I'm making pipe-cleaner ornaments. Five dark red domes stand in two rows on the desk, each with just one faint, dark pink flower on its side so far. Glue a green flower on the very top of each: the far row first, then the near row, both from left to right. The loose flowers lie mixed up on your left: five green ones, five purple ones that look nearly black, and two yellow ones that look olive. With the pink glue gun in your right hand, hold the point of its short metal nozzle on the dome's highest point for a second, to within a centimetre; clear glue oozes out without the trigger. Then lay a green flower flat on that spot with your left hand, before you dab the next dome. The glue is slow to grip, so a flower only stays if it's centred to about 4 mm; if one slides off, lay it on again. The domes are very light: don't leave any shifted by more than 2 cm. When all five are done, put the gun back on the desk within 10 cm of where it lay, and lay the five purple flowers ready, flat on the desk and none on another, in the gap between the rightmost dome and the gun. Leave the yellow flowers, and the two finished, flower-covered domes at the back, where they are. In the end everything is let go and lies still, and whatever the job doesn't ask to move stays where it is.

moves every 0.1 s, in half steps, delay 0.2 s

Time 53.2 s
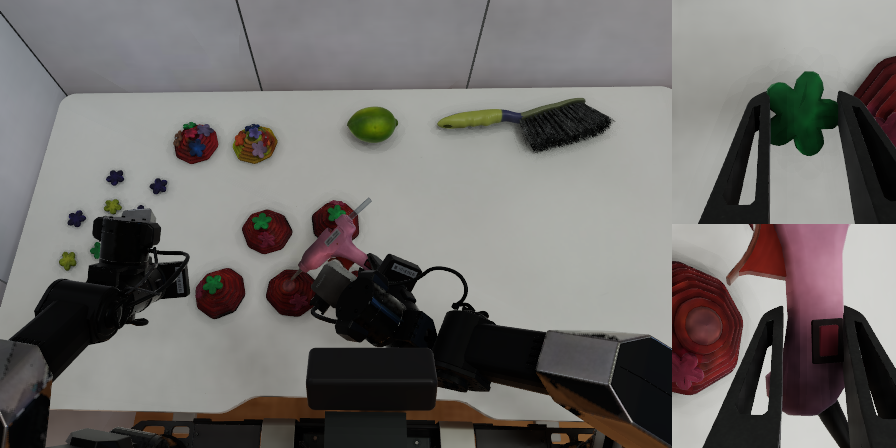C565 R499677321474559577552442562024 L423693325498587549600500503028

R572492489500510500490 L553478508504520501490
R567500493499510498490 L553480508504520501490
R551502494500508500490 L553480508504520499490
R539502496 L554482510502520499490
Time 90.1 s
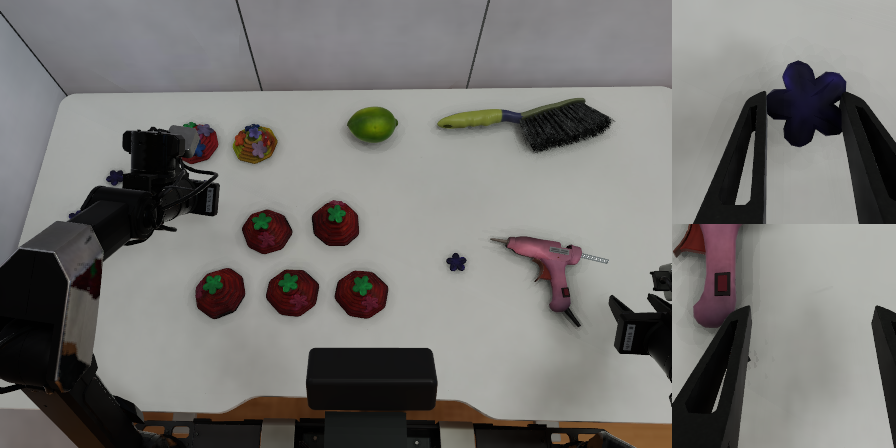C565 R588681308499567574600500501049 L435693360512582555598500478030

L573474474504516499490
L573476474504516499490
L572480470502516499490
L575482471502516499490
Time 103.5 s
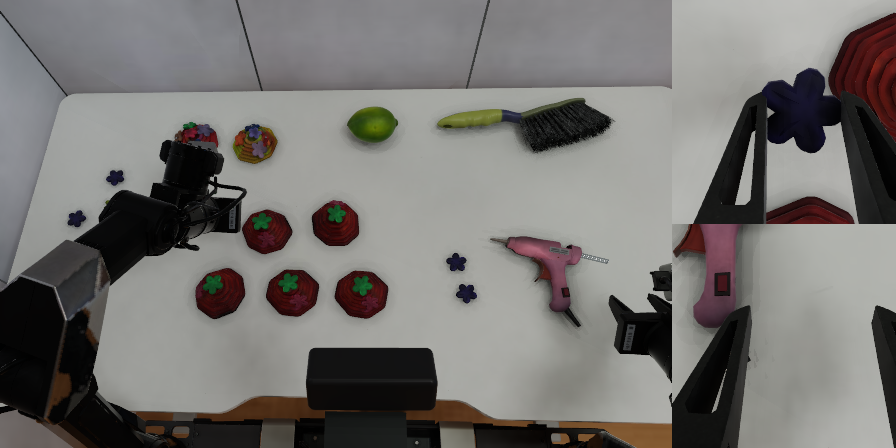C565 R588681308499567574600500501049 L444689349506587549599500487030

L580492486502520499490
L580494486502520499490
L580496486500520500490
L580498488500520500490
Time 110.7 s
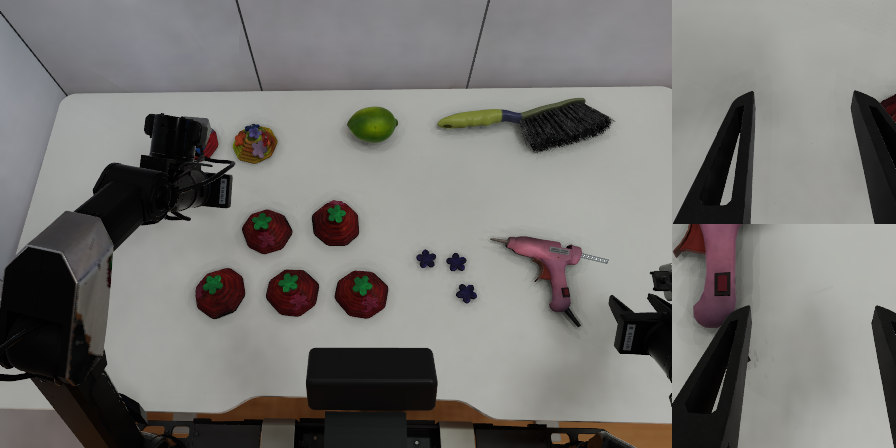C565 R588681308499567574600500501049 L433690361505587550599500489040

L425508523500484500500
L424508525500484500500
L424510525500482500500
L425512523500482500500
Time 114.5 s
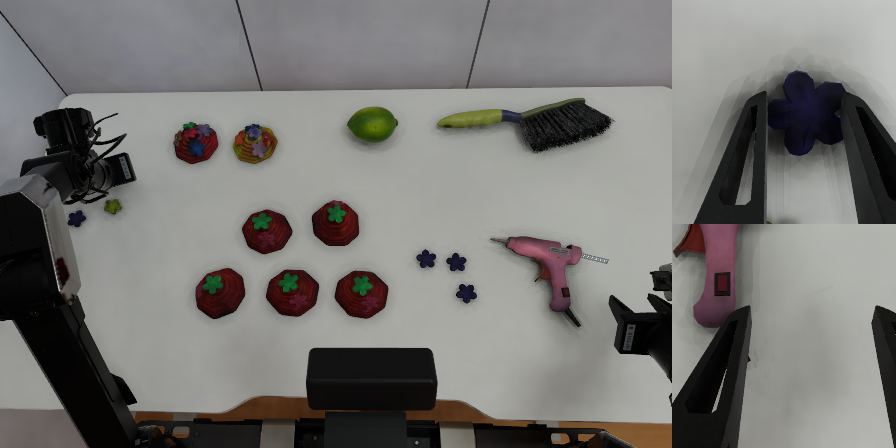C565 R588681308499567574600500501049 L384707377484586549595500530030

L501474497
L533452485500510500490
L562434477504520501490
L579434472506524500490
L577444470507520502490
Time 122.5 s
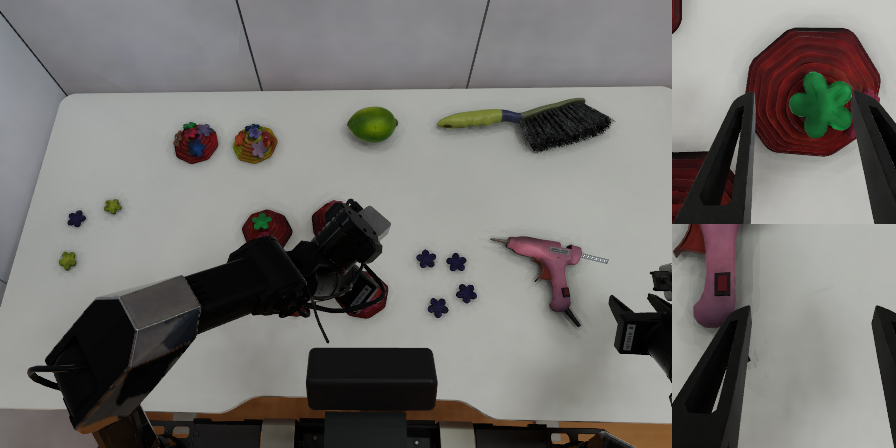C565 R588681308499567574600500501049 L492688323533587536573501431039

L423484523503484497500
L423486523503484497500
L423488523503484497500
L423488523503484497500
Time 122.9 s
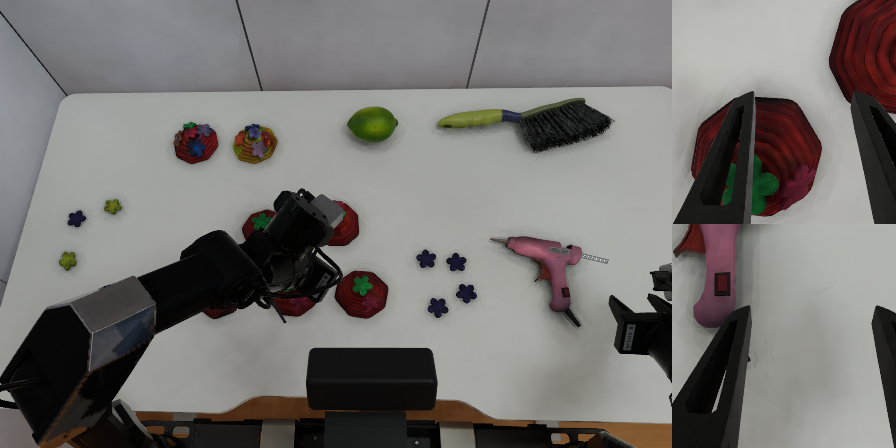C565 R588681308499567574600500501049 L477688327529587539579501439039

L423490521503484497500
L423490521501484497500
L423490521501484497500
L423492523503482497500
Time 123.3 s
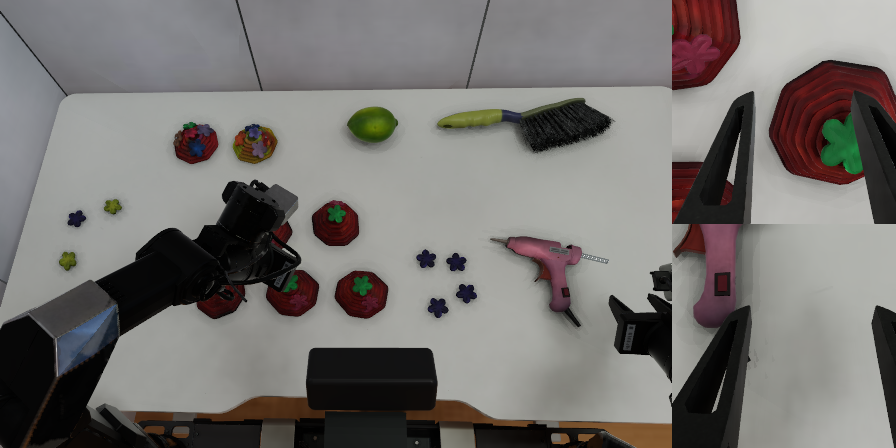C565 R588681308499567574600500501049 L463687331526587542584500446039

L422494524504482499500
L421492522502484499500
L423492521501484497500
L423494521502482499500
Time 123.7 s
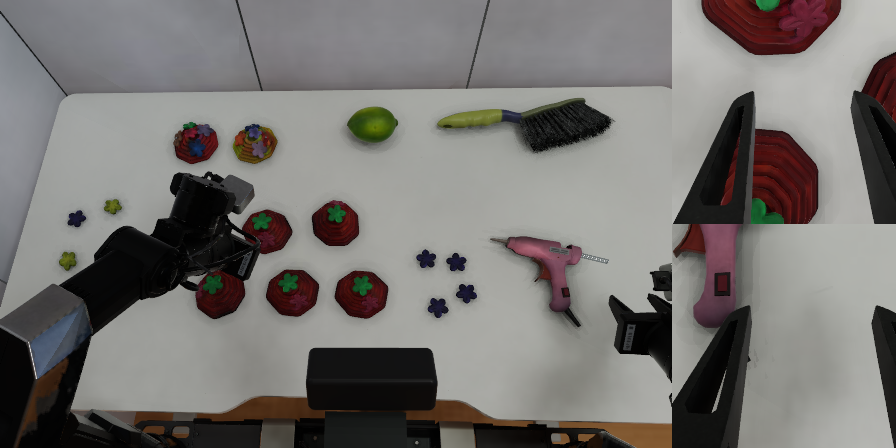C565 R588681308499567574600500501049 L449687335522587544589501454039

L421498522502482499500
L423498521502484499500
L421500522500482500500
L421502522500482500500
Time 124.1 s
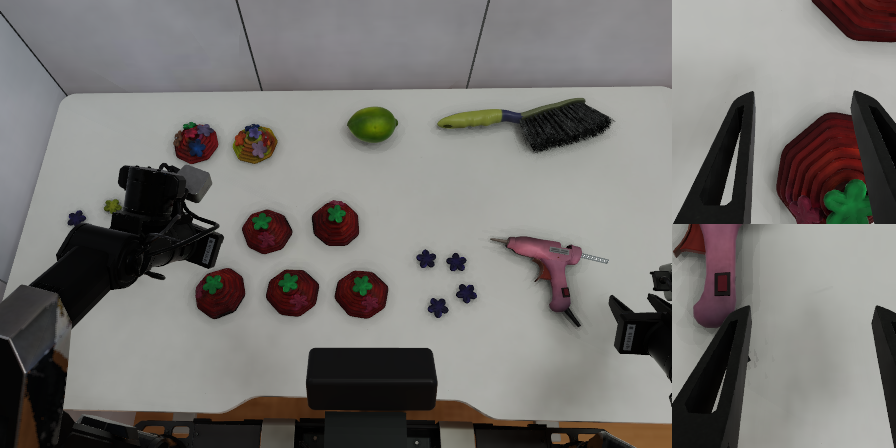C565 R588681308499567574600500501049 L434687339518586547593501463039

L421506522499484498500
L422508524499484498500
L422510524500482500500
L422510524500482500500
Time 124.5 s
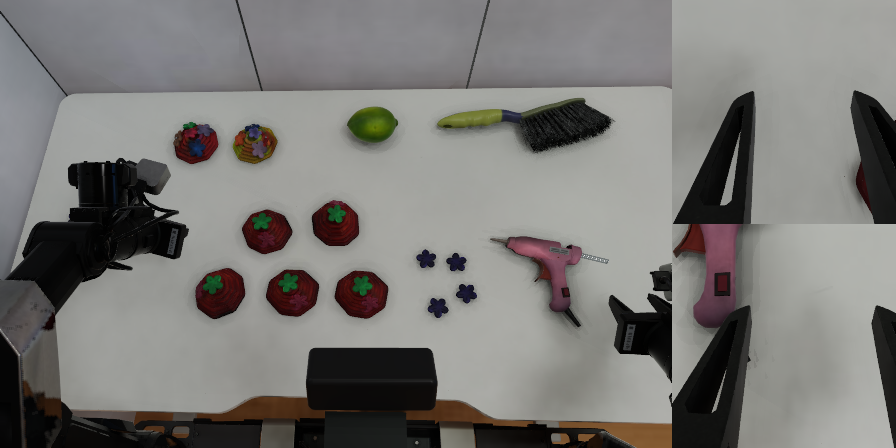C565 R588681308499567574600500501049 L420688342514586548596500472039

L423512523500484500500
L422514524500484500500
L423516523499484498500
L422516524499482498500
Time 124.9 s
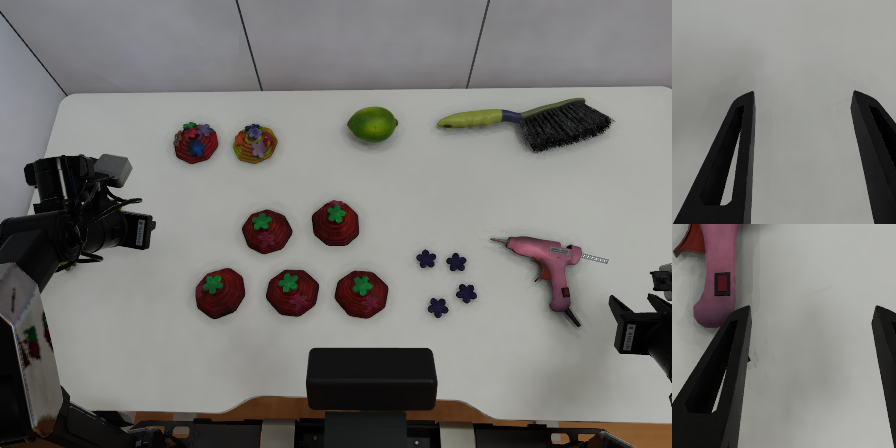C565 R588681308499567574600500501049 L406690346509587549598501482039

L422516524500484500500
L421516522498484501500
L421518522497484499500
L425518523499486498500
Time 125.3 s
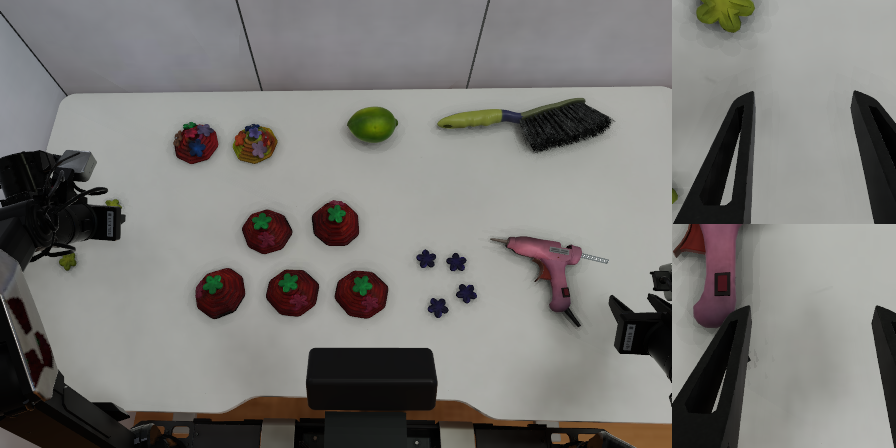C565 R588681308499567574600500501049 L391692350504586550600501492039

L450516514497490499500
L460516511497490499500
L461514511500492500500
L460512511500492500500
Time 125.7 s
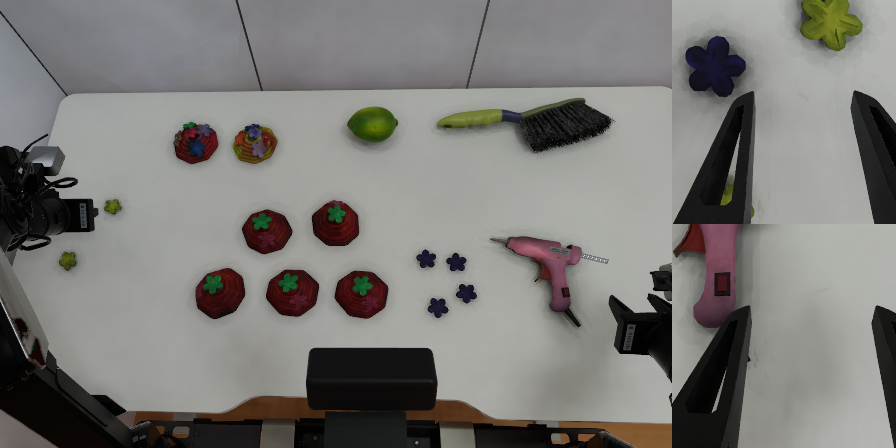C565 R588681308499567574600500501049 L381694353500586550600500498039

L465512509500492500500
L477508508
L483508506
L483508506500496500500
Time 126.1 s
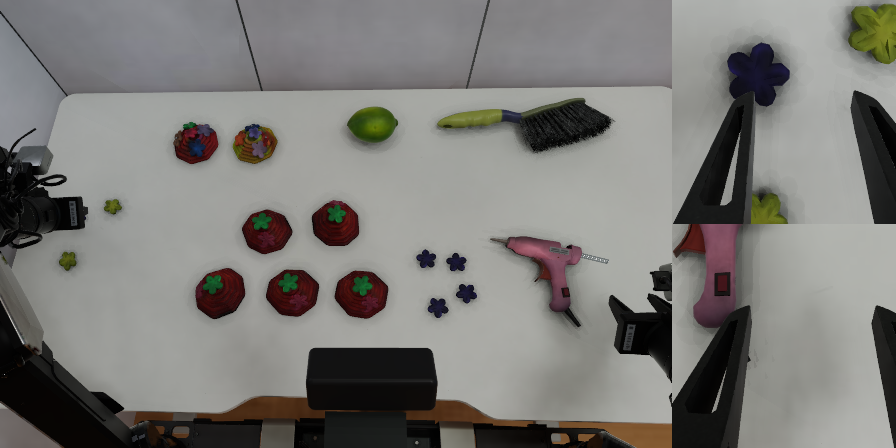C565 R588681308499567574600500501049 L376696354498587550600500503039

L483508506
L485510505
L483510506502496499500
L483508506
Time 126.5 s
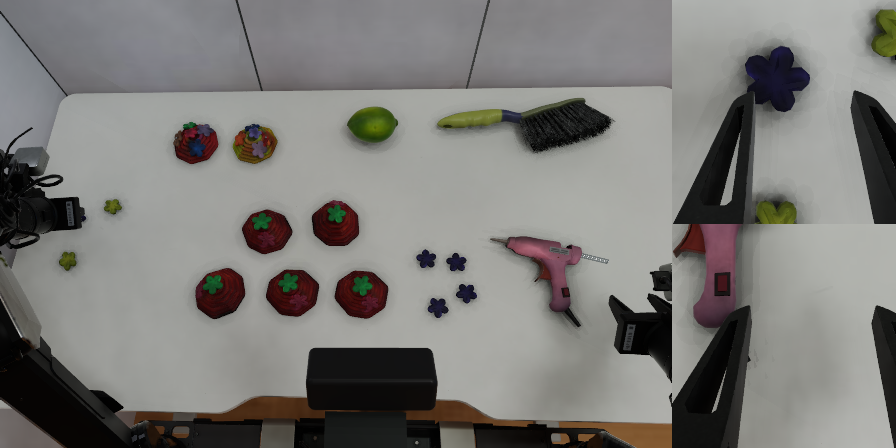C565 R588681308499567574600500501049 L373698354498587549600500504039

L489506504
L494504502
L497500503
L497498503
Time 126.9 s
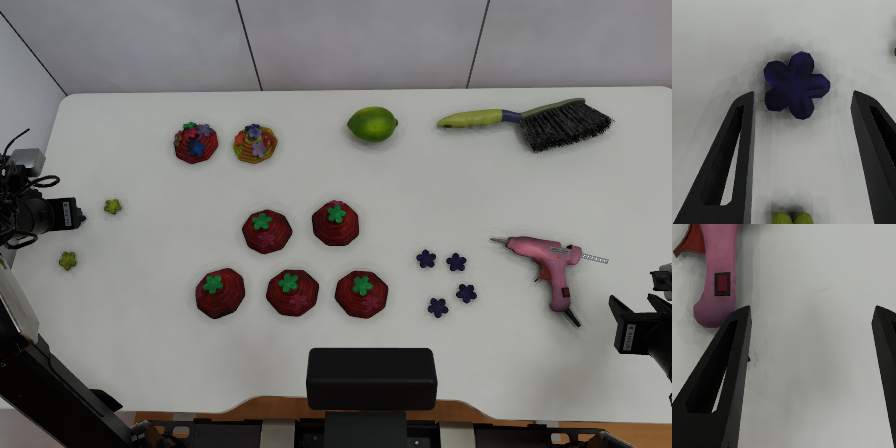C565 R588681308499567574600500501049 L372699355497587550600500506039

hold
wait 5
L498518501
L497536503
L500546500
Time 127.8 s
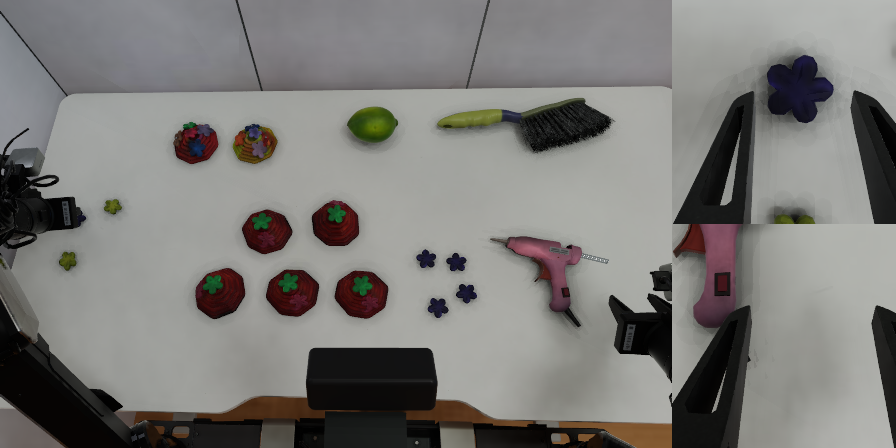C565 R588681308499567574600500501049 L371699356496586551600501506039

L501546497
L503536497
L503528497
L501516497497500499470
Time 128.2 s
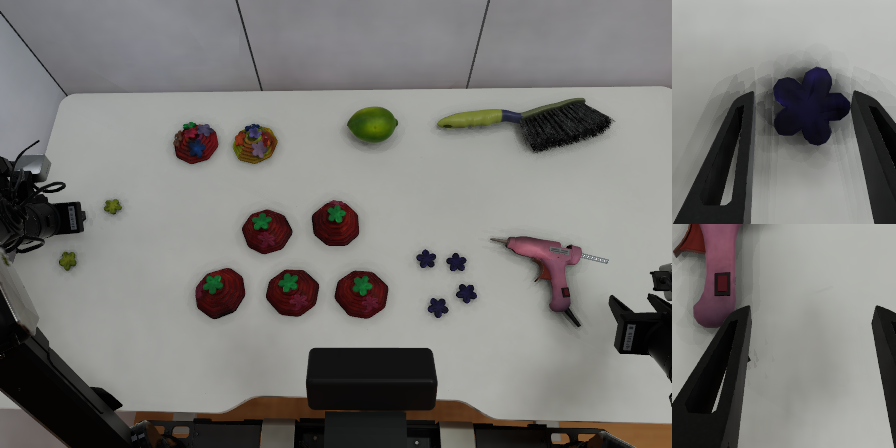C565 R588681308499567574600500501049 L370706356496586551600501506039

L502508499497500499470
L502506499497502499480
L503508497497500499480
L503508497497500499480
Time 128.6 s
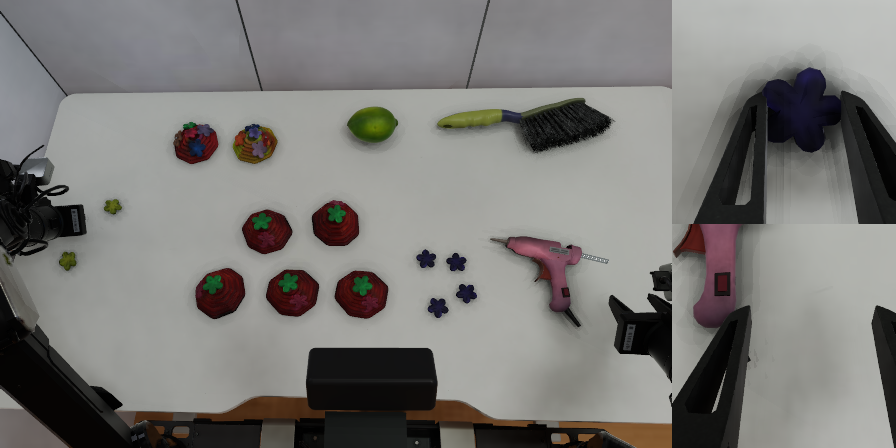C565 R588681308499567574600500501049 L370707356497586551600501506030

L503490497
L501474497
L535452491500510500490
L566432489503520503490
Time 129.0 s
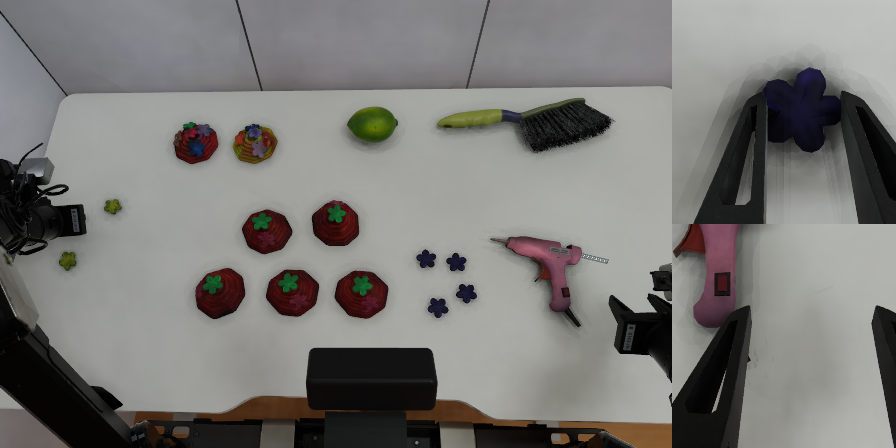C565 R588681308499567574600500501049 L371707355498587549600499506030

L582436487505524503490
L580446488507522502490
L575460484505518503490
L577466483503518501490
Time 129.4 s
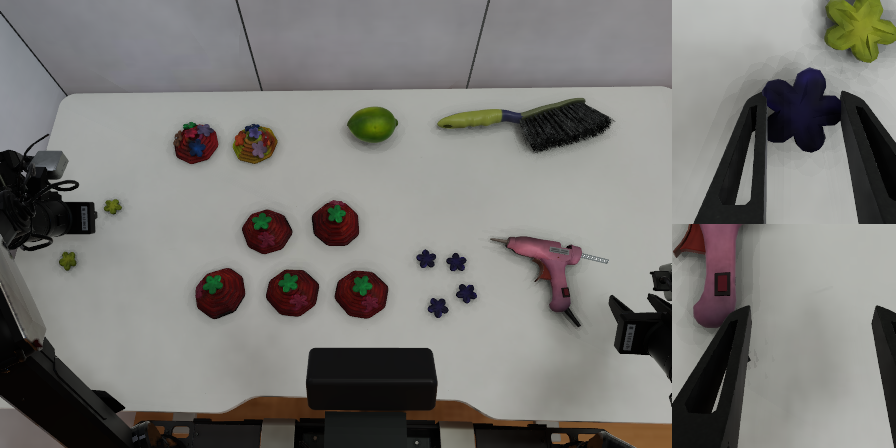C565 R588681308499567574600500501049 L383698353504587549600500493030

L578468482503520501490
L577468483504520501490
L576470481504518501490
L578470481504518501490
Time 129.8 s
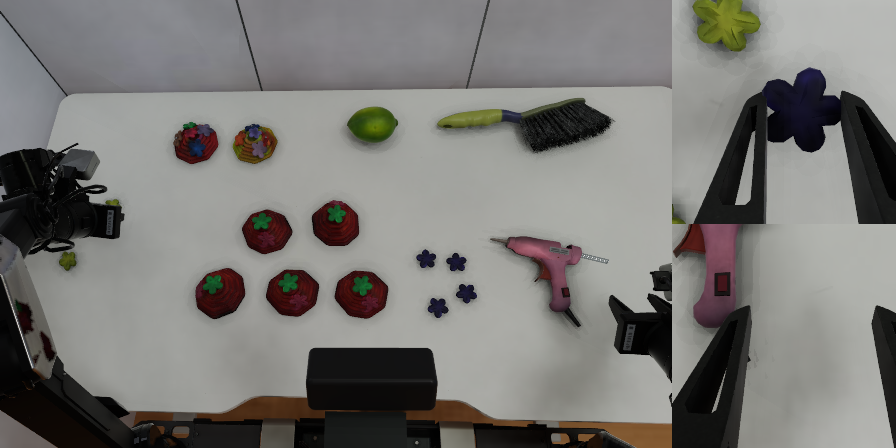C565 R588681308499567574600500501049 L397694350510587548598499481030

L576472481503518503490
L577474483503520501490
L578476482503520501490
L578480481503518501490
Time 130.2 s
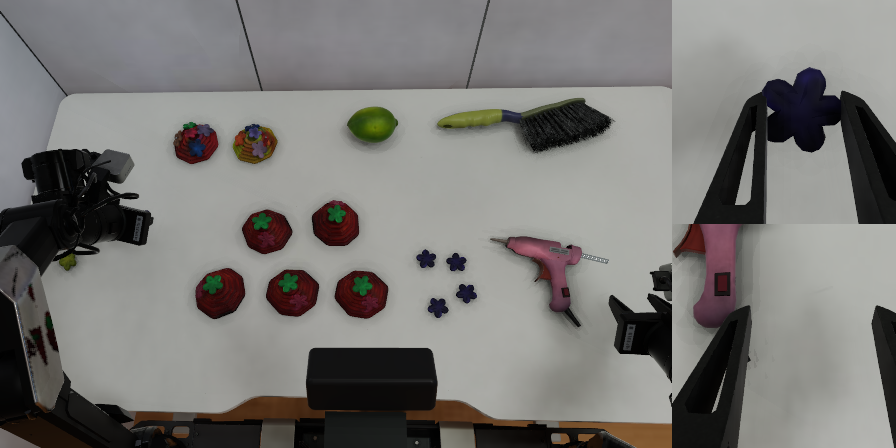C565 R588681308499567574600500501049 L412691347515587547595500469030

L580482480504520501490
L580484480504520499490
L578484481502518499490
L578488481503520501490
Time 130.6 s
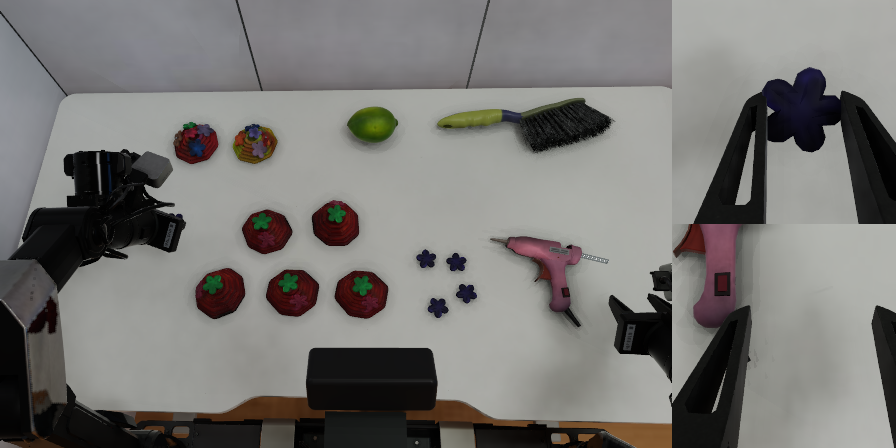C565 R588681308499567574600500501049 L426689344521587545591500458030

L578490481503520501490
L578492482502520499490
L578494482502520499490
L578494482502520499490
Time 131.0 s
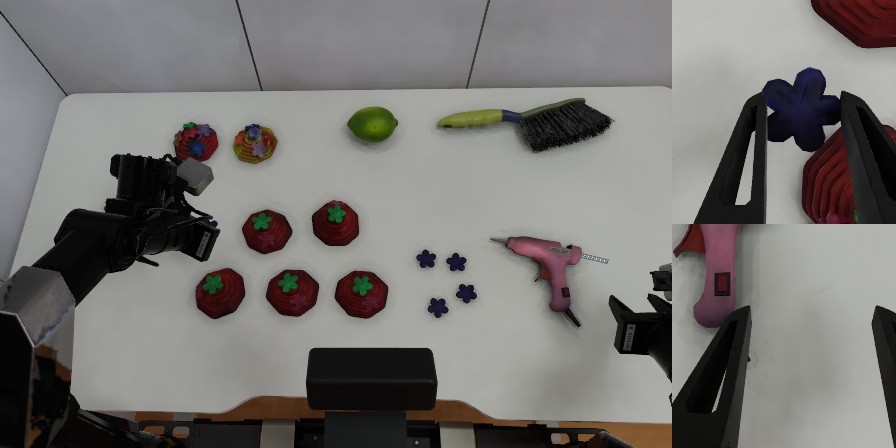C565 R588681308499567574600500501049 L441688340526587542585500448030

L578496482502518499490
L578496482502518499490
L580498482502520499490
L578498482502520499490
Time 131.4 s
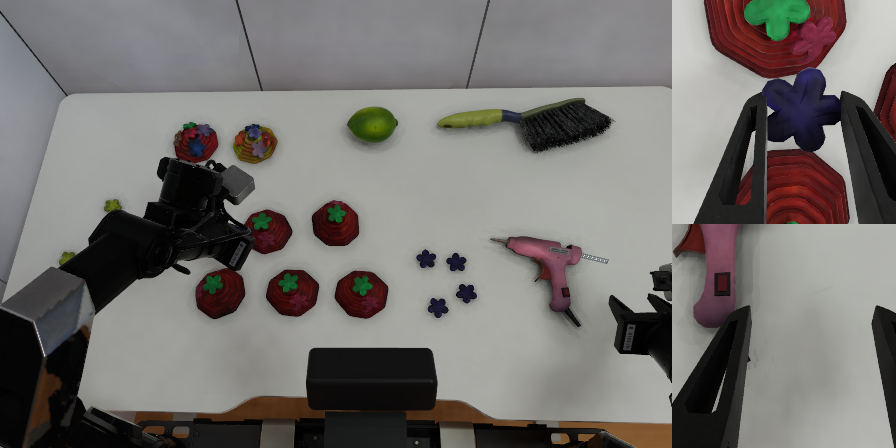C565 R588681308499567574600500501049 L455687336531587539579500438030

L579500484500520500490
L579500484500518500490
L579502484500518500490
L578504481498520501490
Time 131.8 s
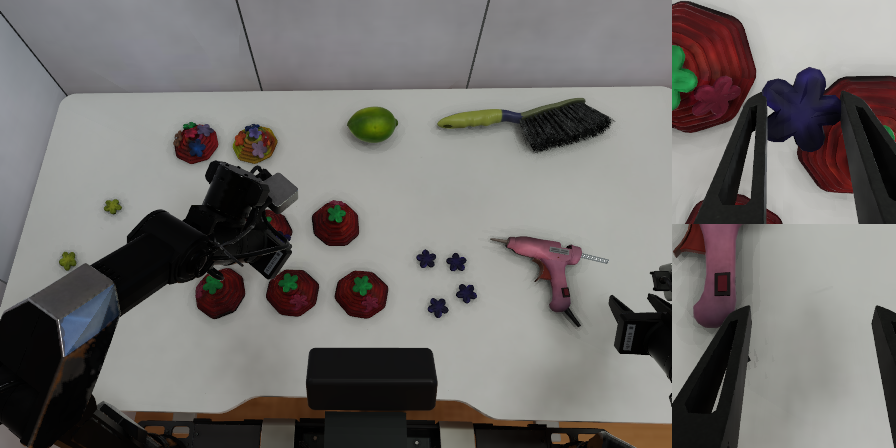C565 R588681308499567574600500501049 L470686334536586536571500429030

L578504481498518501490
L578504482501518502490
L578504482501520502490
L580506480500520500490
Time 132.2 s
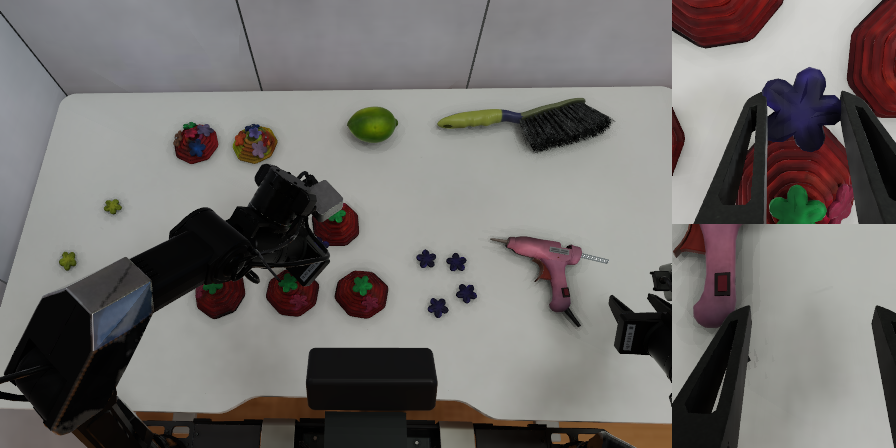C565 R588681308499567574600500501049 L485686330540586532562500421030

L578508481498518501490
L578514481499518503490
L578518482501518502490
L576530481499518503490
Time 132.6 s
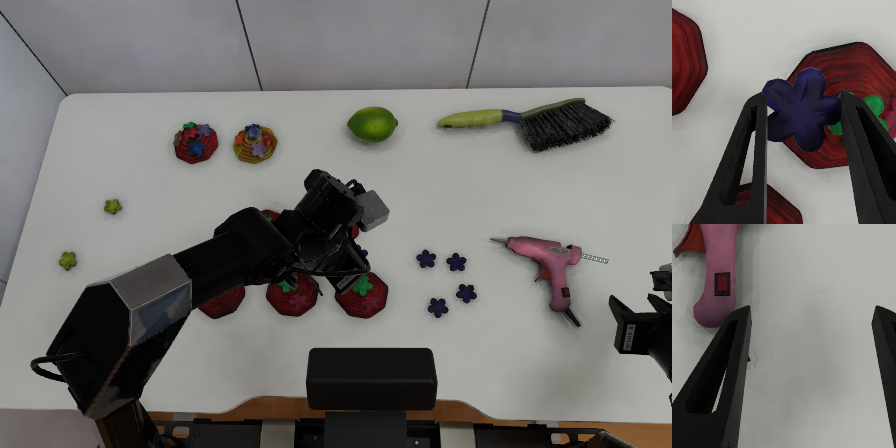C565 R588681308499567574600500501049 L499686327544586527552500415030

L572540482499518503490
L559552487499518503490
L546558487499518503490
L531548492498512501490
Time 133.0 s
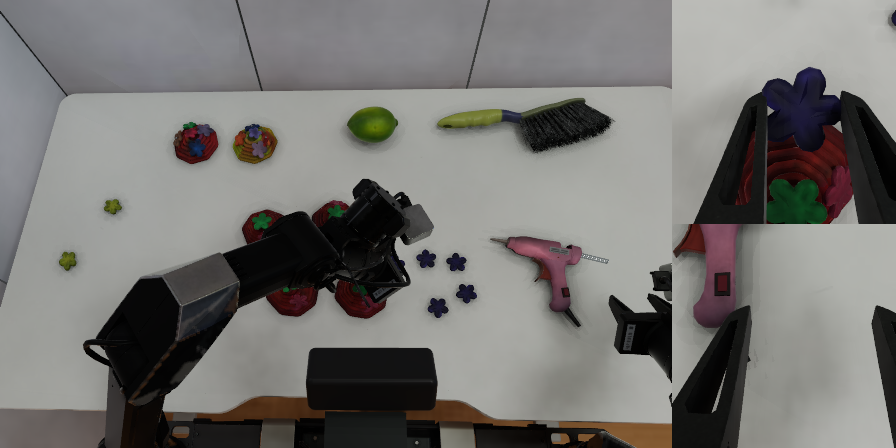C565 R588681308499567574600500501049 L512692324546586522541501409030

L521542493498508501490
L513536496501508502490
L509532495501508502490
L509528495498506501490
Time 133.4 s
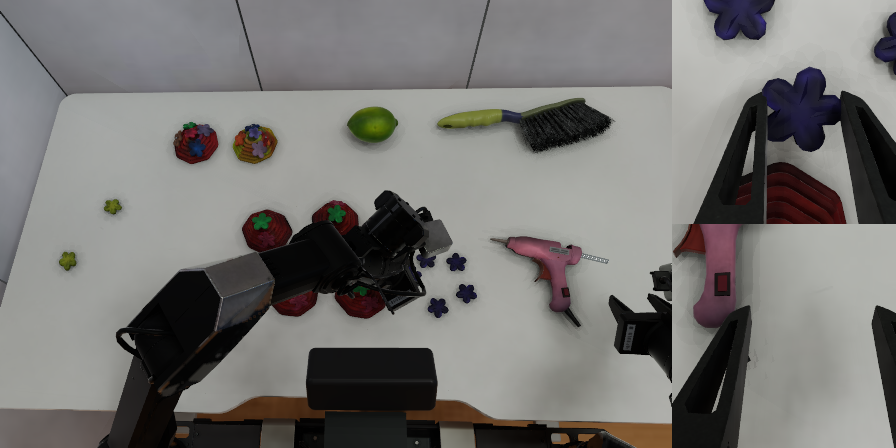C565 R588681308499567574600500501049 L516700323547586518535501406030

L507522496500506500490
L504512499
L501510497
L504510499499504498490
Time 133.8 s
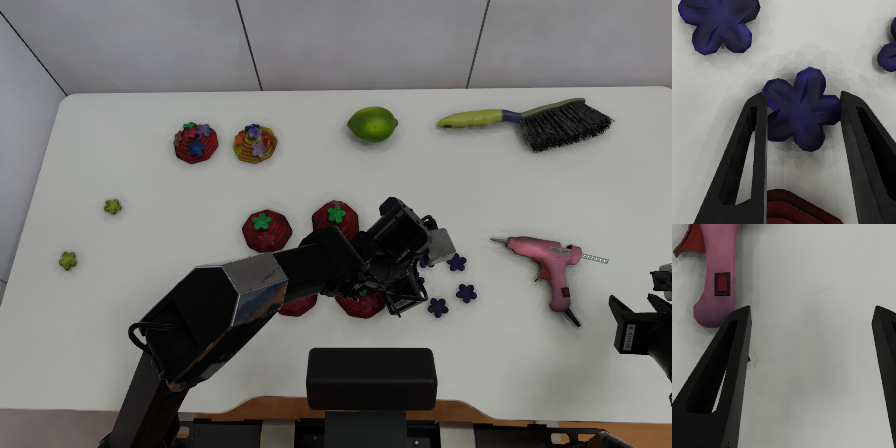C565 R588681308499567574600500501049 L517704323547587516532501405030

L503514497
L502516499
L500510500500502500490
L500504500500502500514
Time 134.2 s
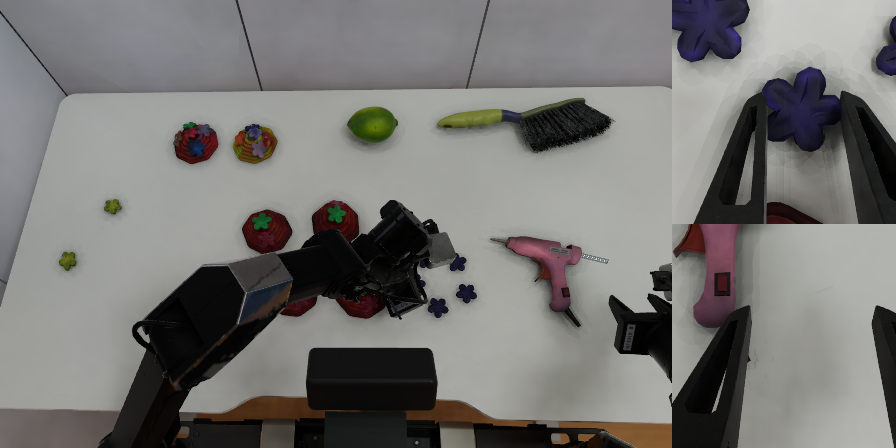C565 R588681308499567574600500501049 L518707322548586515530500405030

L500500500500502500510
L500498500500500500508
hold
hold
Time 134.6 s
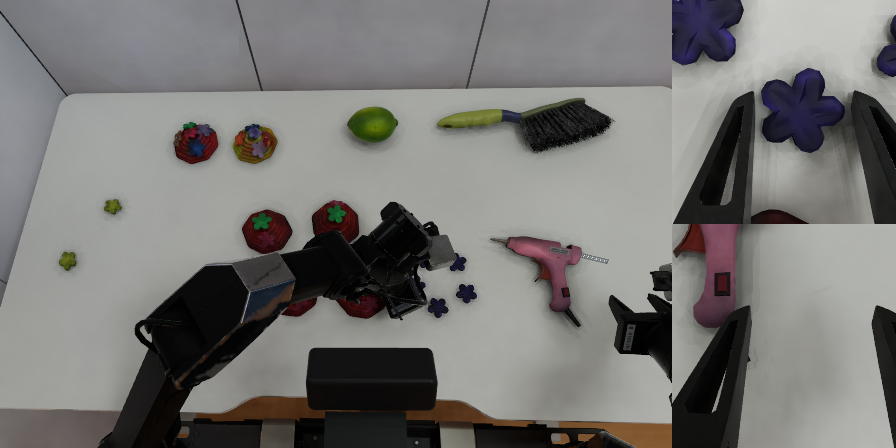C565 R588681308499567574600500501049 L518707322548586515529500404040

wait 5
L500486500
L500472500
L494448500501492497500
L489430497503486497500
L473422494504482494500
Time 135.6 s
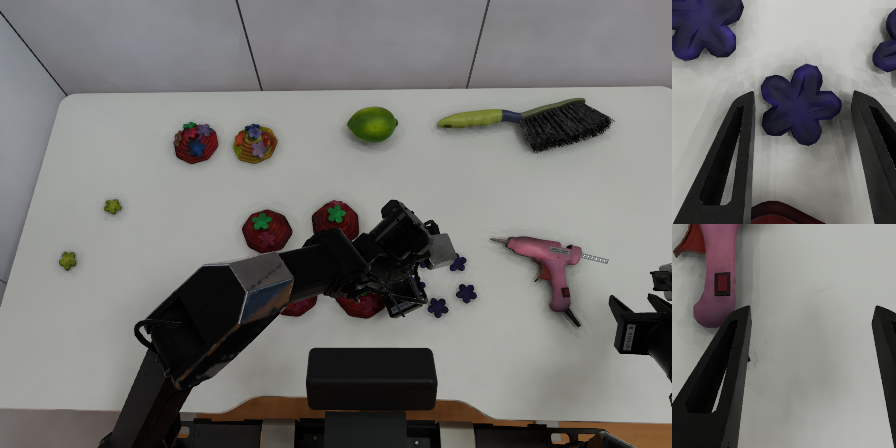C565 R588681308499567574600500501049 L518704322547587515531499405040

L463422489506482492500
L449430485506482494500
L441434482504482494500
L439440480504482494500
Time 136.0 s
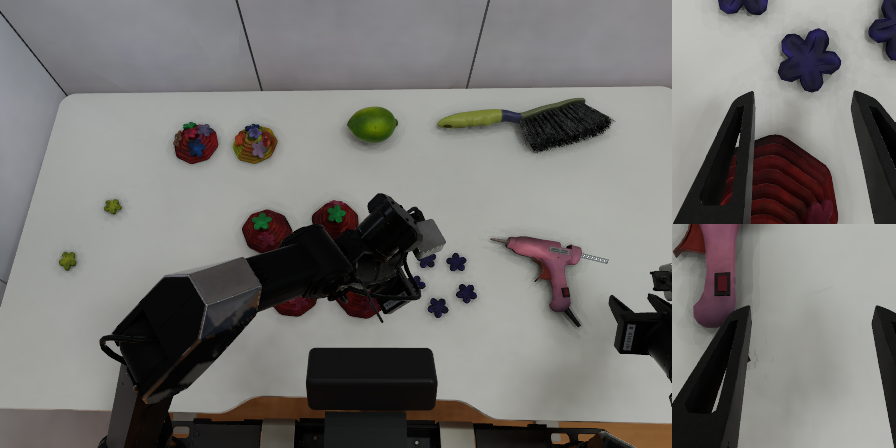C565 R588681308499567574600500501049 L511693321546586523544500410040

L435442482506482494500
L432446480504482492500
L432446480504480492500
L431446483506480494500
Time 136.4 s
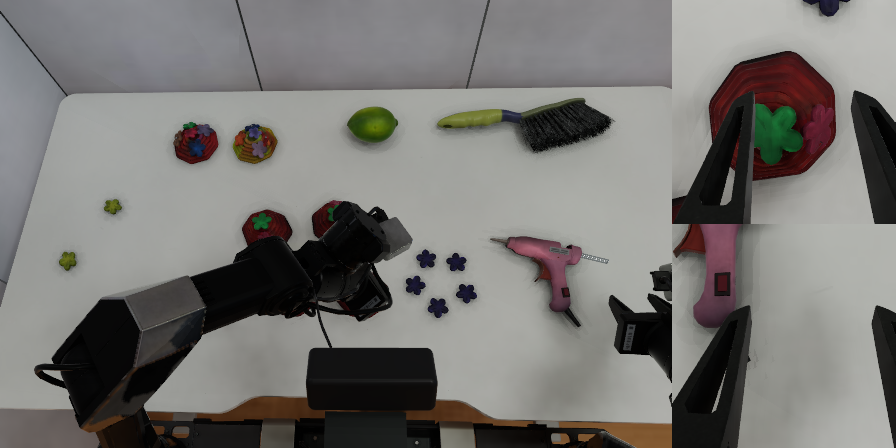C565 R588681308499567574600500501049 L499685318544585529555500416040

L436450483506482494500
L456462487504488494500
L463468489503490495500
L465474490503490497500
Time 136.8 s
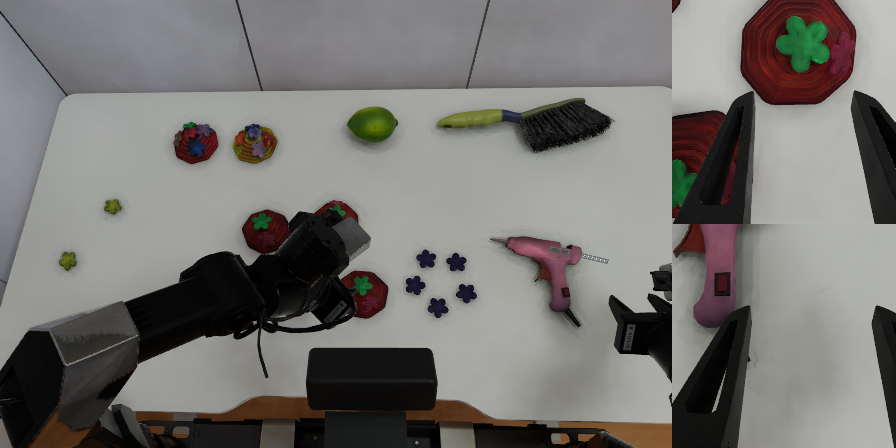C565 R588681308499567574600500501049 L488678315542583537565501424040

L463478491501490497500
L472478492503492497500
L480484496
L484488495501498497500
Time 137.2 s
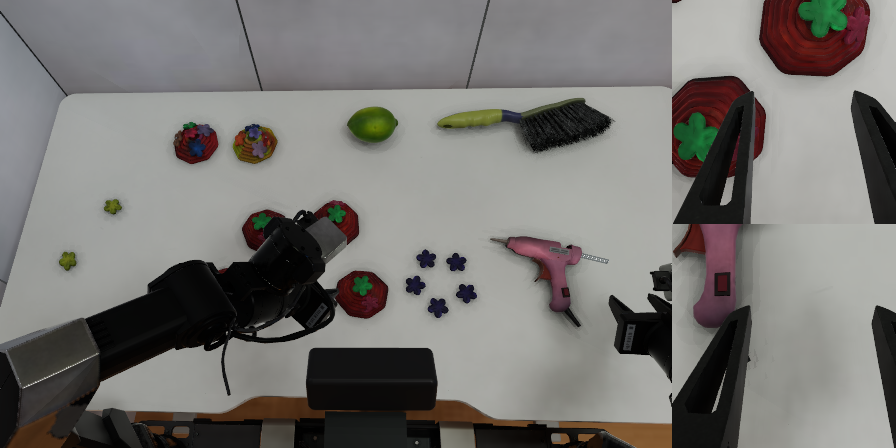C565 R588681308499567574600500501049 L483675314541582540570500428040

L484490495499496498500
L484490495
L484488495502496499500
L484488497502494499500
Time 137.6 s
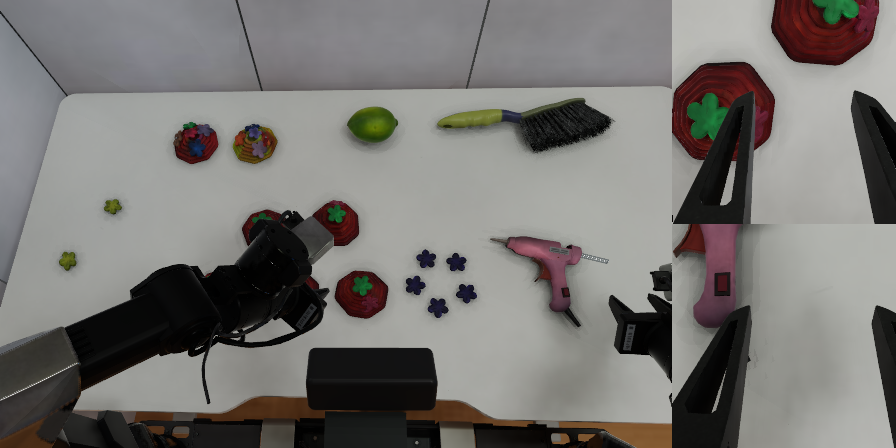C565 R588681308499567574600500501049 L480673313540582541571500430040

L486490496
L492494496
L497496497
hold
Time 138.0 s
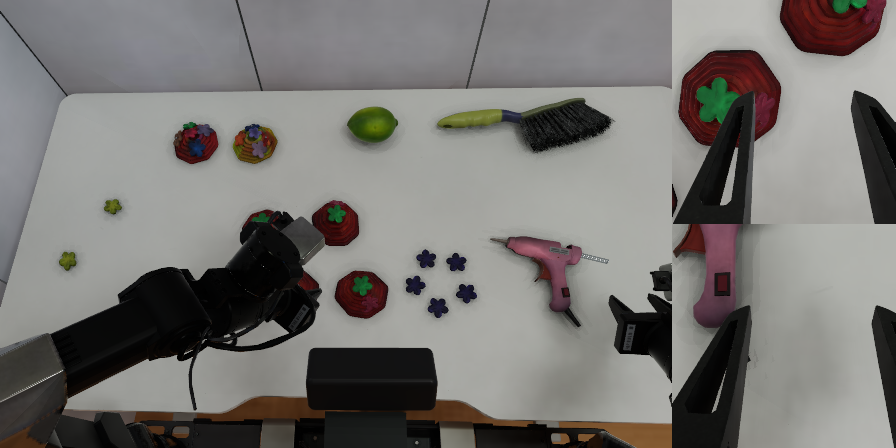C565 R588681308499567574600500501049 L478672313540582542573500431040

hold
hold
hold
hold
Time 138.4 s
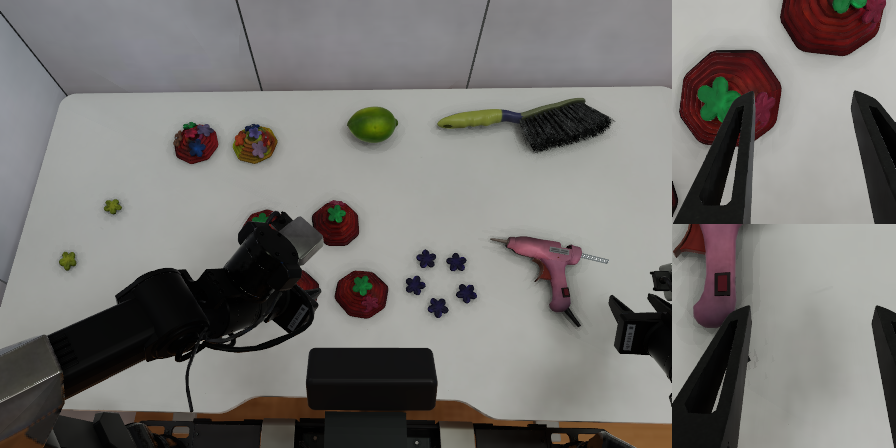C565 R588681308499567574600500501049 L478672313540582542573500432040

hold
hold
hold
hold
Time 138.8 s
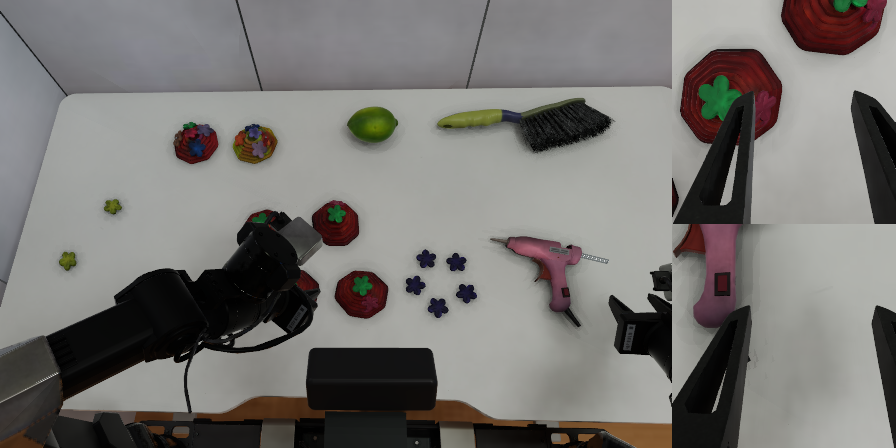C565 R588681308499567574600500501049 L478672313540581542573500432040

hold
hold
hold
hold
